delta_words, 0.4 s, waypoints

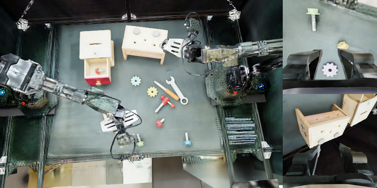R 106 759 437, -50 67 55, -83 -55 -7, 43. L -75 912 123, 10 98 -18, -94 4 -33, 30. Camera 995, 0 96 29, 100 0 0

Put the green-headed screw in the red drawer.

R down 14 away 1 tipright 2 open 1 L right 7 down 3 near 16 tipnear 1 cw 3 open 1
